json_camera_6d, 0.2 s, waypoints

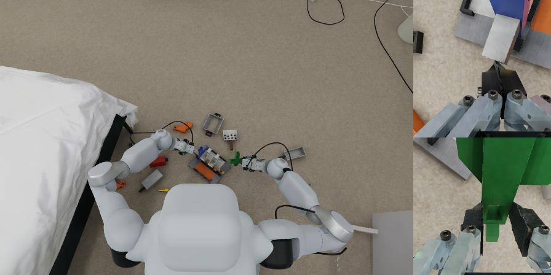R 202 137 1437, -46 -4 89, 13 -99 2, 26. L -78 77 1484, 49 23 84, -31 95 -7, 0. Camera 1495, 0 -34 -94
{"right": {"position": [0.202, 0.137, 1.437], "rotation": [-0.878, -0.122, -0.462, 0.127, -0.992, 0.020], "gripper": 0.026}, "left": {"position": [-0.078, 0.077, 1.484], "rotation": [0.813, 0.227, -0.536, -0.312, 0.948, -0.072], "gripper": 0.000}}

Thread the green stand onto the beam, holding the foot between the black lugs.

{"right": {"position": [0.176, 0.161, 1.431], "rotation": [-0.821, -0.217, -0.528, 0.226, -0.973, 0.049], "gripper": 0.014}, "left": {"position": [-0.079, 0.077, 1.485], "rotation": [0.810, 0.227, -0.540, -0.315, 0.946, -0.073], "gripper": 0.000}}
